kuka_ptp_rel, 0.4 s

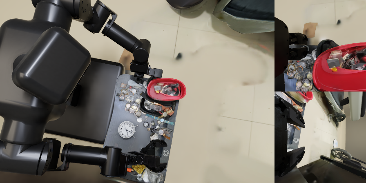R joints 9 -8 2 -101 -5 32 6, 484 -225 179, 80 13 -58, 16 -99 -1, 82. L joints -4 21 -24 -80 67 62 43, 253 193 16, 1 0 -100, 0 -100 0, 15. Camera 295 -72 1277, -3 13 -99, 98 19 -1

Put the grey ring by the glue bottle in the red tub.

L: PTP_REL {A1 -0.01, A2 0.04, A3 0.05, A4 0.07, A5 -0.11, A6 0.06, A7 -0.15}
L: GRIP(14.0)
